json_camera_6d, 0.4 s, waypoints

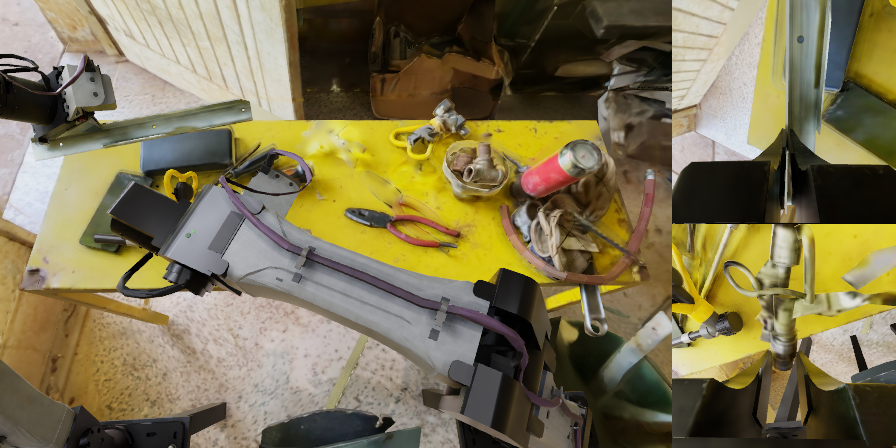R -149 48 533, -6 -8 100, 86 51 9, 25. L -407 -167 589, 39 -7 92, 23 97 -2, 2. Camera 613, 3 -38 -92
{"right": {"position": [-0.149, 0.048, 0.533], "rotation": [0.513, -0.858, -0.035, 0.856, 0.508, 0.089], "gripper": 0.025}, "left": {"position": [-0.407, -0.167, 0.589], "rotation": [0.893, -0.218, -0.394, 0.229, 0.973, -0.018], "gripper": 0.002}}

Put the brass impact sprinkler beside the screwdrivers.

{"right": {"position": [-0.168, 0.063, 0.578], "rotation": [0.528, -0.845, -0.088, 0.848, 0.518, 0.112], "gripper": 0.000}, "left": {"position": [-0.407, -0.167, 0.589], "rotation": [0.893, -0.217, -0.393, 0.229, 0.973, -0.018], "gripper": 0.000}}
